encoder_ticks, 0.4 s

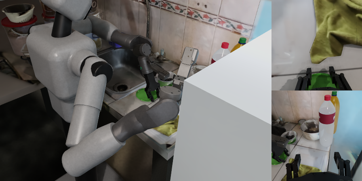R joints -49 30 91 -123 50 46 68, 252 -442 467, 90 35 -27, 36 -93 -2, 72. L joints -85 2 97 -81 -70 55 -18, 363 -183 183, 0 -42 -91, -100 -1 0, 39. Camera -392 -858 949, 55 60 -58, 74 -67 0
1490,2385,3083,653,2618,2567,2823,72,1082,2072,3156,1132,1251,2678,1839,39

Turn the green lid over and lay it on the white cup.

1490,2385,3083,653,2618,2567,2823,72,1082,2070,3165,1135,1252,2671,1842,40
